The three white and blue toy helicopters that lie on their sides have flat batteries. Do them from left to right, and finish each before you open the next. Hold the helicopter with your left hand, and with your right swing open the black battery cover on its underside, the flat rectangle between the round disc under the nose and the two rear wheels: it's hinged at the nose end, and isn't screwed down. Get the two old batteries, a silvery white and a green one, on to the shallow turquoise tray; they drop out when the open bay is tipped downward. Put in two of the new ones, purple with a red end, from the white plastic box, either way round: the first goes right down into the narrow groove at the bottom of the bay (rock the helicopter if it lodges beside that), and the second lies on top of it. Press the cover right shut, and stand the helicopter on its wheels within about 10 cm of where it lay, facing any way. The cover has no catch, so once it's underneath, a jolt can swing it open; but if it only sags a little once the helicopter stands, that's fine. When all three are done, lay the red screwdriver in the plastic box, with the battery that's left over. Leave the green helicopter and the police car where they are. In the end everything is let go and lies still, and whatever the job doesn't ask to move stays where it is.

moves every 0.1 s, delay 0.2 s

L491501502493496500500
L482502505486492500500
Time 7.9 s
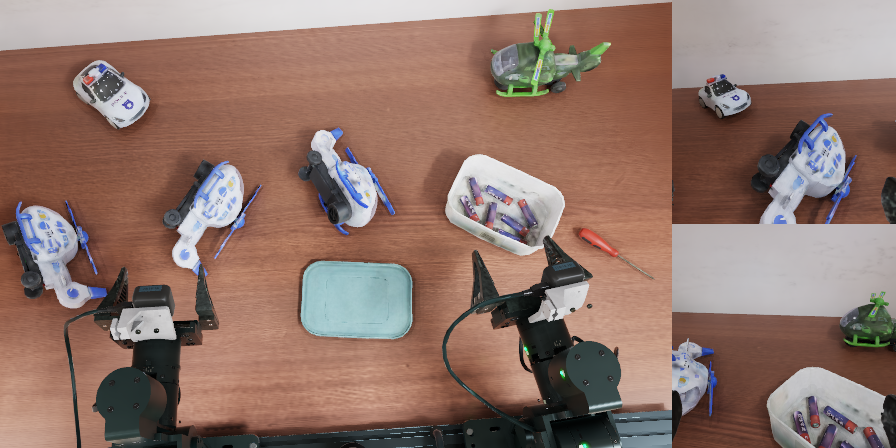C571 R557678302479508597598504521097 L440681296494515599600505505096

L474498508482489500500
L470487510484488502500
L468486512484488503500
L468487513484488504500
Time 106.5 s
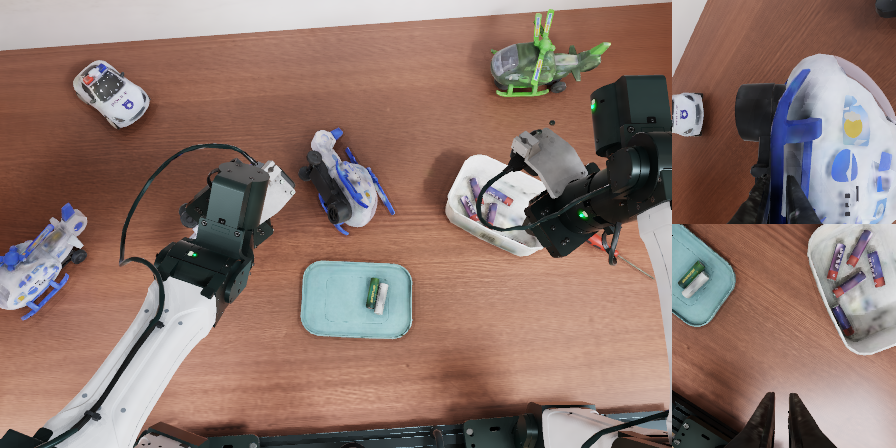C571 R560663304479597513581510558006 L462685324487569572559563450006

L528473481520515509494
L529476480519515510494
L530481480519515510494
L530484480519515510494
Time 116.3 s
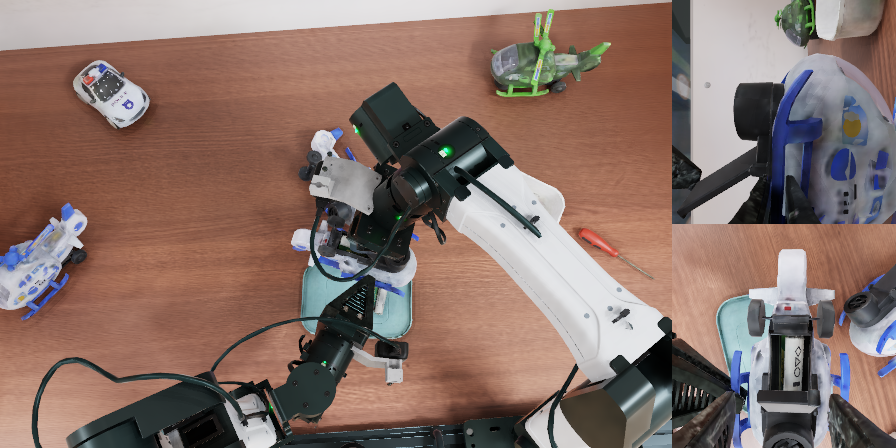C571 R502674306472596496528512595044 L511687295548510587494600492005

R489512510503501492500 L503495500
R499513505502501494472 L502496500
R501513502502500495472
R507513499501499496486
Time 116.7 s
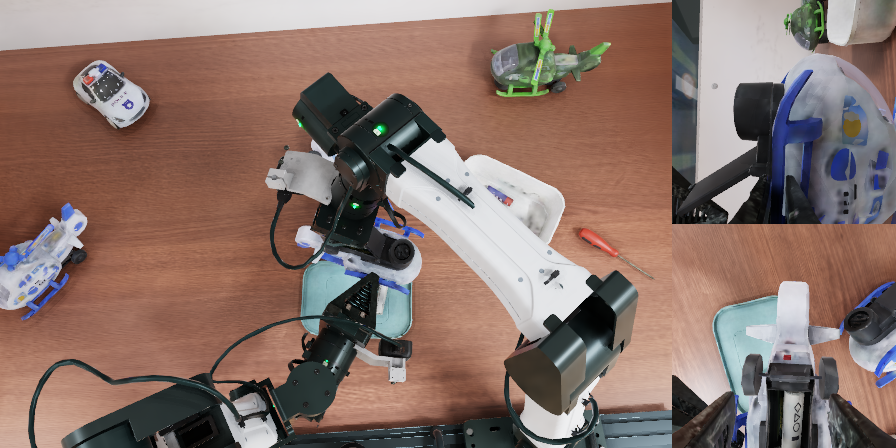C571 R499675308477597496529511595030 L512686295548508587496600493005

R515513496501499496500
R524506493501499496500
R529496493503498498500
R534494494503498498500 L498500501
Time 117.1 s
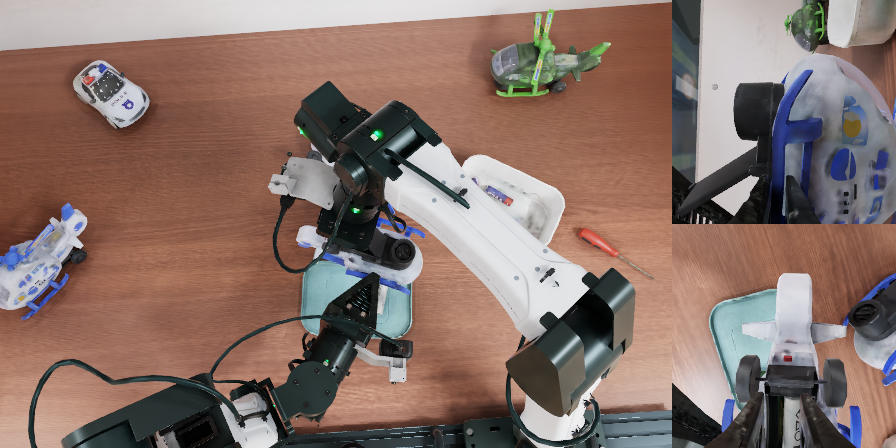C571 R502678307479598495530512595016 L513686295550508586496600493005

R536496493502497497500 L498500501
R531500493501497497500 L497500501
R527501493501497497500 L498500501
R520503494501497497500
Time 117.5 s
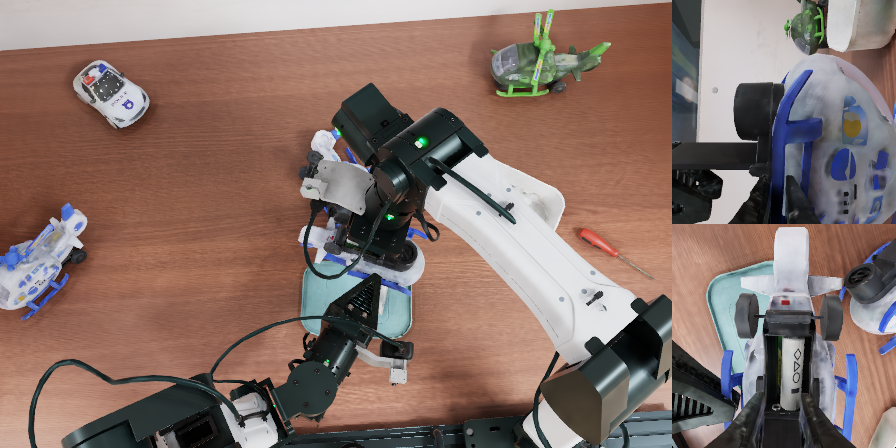C571 R512675305478598497531510595016 L512686295549508587496600493005

R516503495501496497500
R515490498501498497500
R517476500
R519467507503504499500
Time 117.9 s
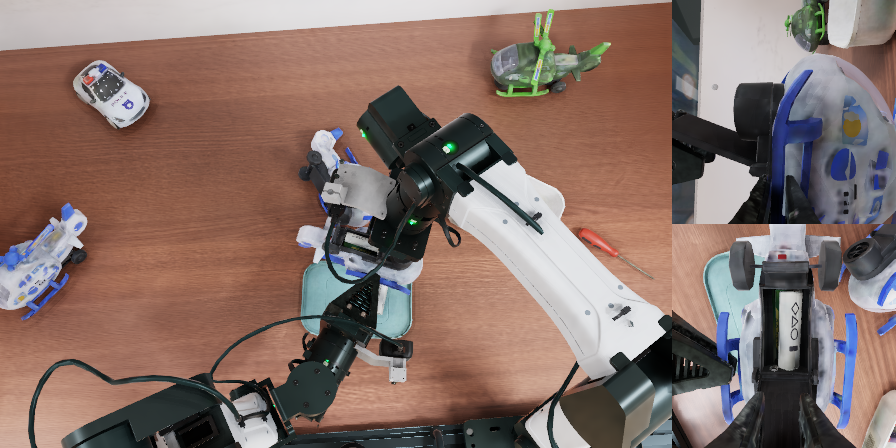C571 R517674303480598495531512594016 L512686295549508587496600493005

R520465514506509501500
R526477516505515500500
R531484516505520499500
R534495517504523498500
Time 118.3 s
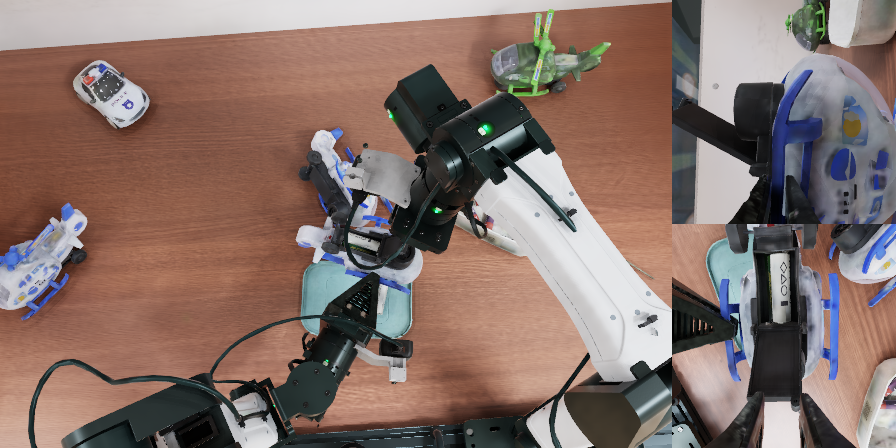C571 R524665306479598499542510590016 L512686295548508587496600493005

R535503518503525497500
R537514517502526496507 L502499503495495501495
R538522517501527495507 L504496507490489502495
R539524516500527494500 L504488510487483499495
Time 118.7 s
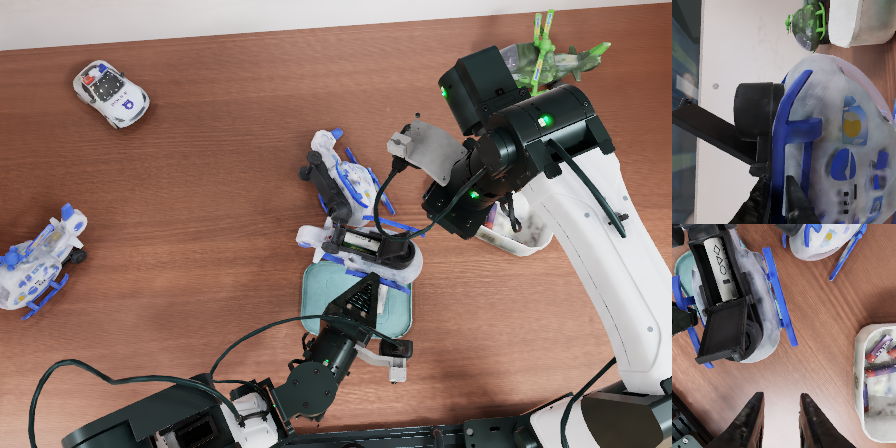C571 R535665311478597508564508576021 L513688295546514588491599489005

R539523515500527495500 L502478514488479493495
R539523515500527495500 L500478516488477491495
R540523514501527495500 L498481516487476490495
R540524514501527495500 L499481515487476489495
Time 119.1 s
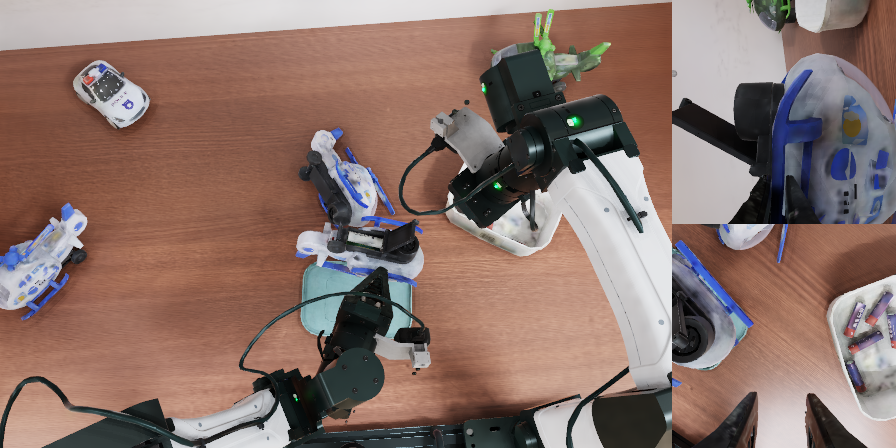C571 R546672317483597514583507555022 L515687299529532590489595470005

R540525513500528495500 L500479514488476487495
R540526513500528495500 L502480513488476486495
R540528513500528495500 L502487513488476488495
R529521507499519495500 L500494510493482490495
